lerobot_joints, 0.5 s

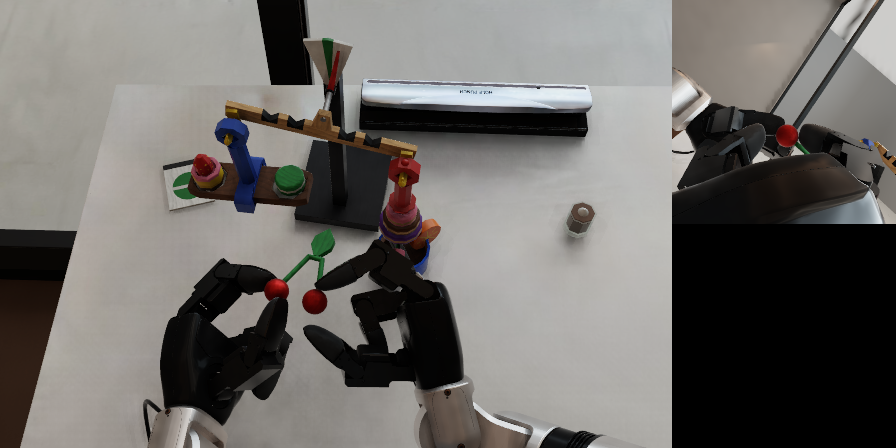R joints -27 -35 71 8 15 -42 -60, 244 4 152, 11 96 25, 80 -23 55, 29, tips -13 59 126, -14 96 123, -48 37 56. L joints 7 23 -33 -19 -43 -7 30, 258 40 147, 37 -69 62, 93 31 -20, 18, tips 21 73 121, 24 98 126, 51 42 48. Camera -3 -26 708, 50 2 -87, -2 -100 -4
{"right_j1.pos": -27.1, "right_j2.pos": -35.2, "right_j3.pos": 70.8, "right_j4.pos": 8.4, "right_j5.pos": 14.9, "right_j6.pos": -42.4, "right_j7.pos": -59.8, "right_grip.pos": 31, "right_thumb_x.pos": -13.4, "right_thumb_y.pos": 58.9, "right_thumb_z.pos": 125.8, "right_index_x.pos": -13.8, "right_index_y.pos": 96.2, "right_index_z.pos": 123.1, "right_middle_x.pos": -48.0, "right_middle_y.pos": 36.6, "right_middle_z.pos": 56.2, "left_j1.pos": 6.6, "left_j2.pos": 22.8, "left_j3.pos": -32.8, "left_j4.pos": -19.3, "left_j5.pos": -43.1, "left_j6.pos": -7.1, "left_j7.pos": 30.3, "left_grip.pos": 19, "left_thumb_x.pos": 20.8, "left_thumb_y.pos": 72.9, "left_thumb_z.pos": 120.6, "left_index_x.pos": 24.3, "left_index_y.pos": 98.2, "left_index_z.pos": 125.8, "left_middle_x.pos": 50.8, "left_middle_y.pos": 42.5, "left_middle_z.pos": 47.7}

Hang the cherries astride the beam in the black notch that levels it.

{"right_j1.pos": -27.5, "right_j2.pos": -34.6, "right_j3.pos": 70.6, "right_j4.pos": 8.0, "right_j5.pos": 14.7, "right_j6.pos": -41.4, "right_j7.pos": -60.1, "right_grip.pos": 37, "right_thumb_x.pos": -13.3, "right_thumb_y.pos": 59.7, "right_thumb_z.pos": 125.7, "right_index_x.pos": -13.7, "right_index_y.pos": 96.1, "right_index_z.pos": 123.1, "right_middle_x.pos": -48.0, "right_middle_y.pos": 36.6, "right_middle_z.pos": 56.1, "left_j1.pos": 6.6, "left_j2.pos": 22.8, "left_j3.pos": -32.8, "left_j4.pos": -19.3, "left_j5.pos": -43.1, "left_j6.pos": -7.1, "left_j7.pos": 30.3, "left_grip.pos": 11, "left_thumb_x.pos": 20.9, "left_thumb_y.pos": 72.6, "left_thumb_z.pos": 120.6, "left_index_x.pos": 24.5, "left_index_y.pos": 98.8, "left_index_z.pos": 125.9, "left_middle_x.pos": 50.8, "left_middle_y.pos": 42.5, "left_middle_z.pos": 47.5}
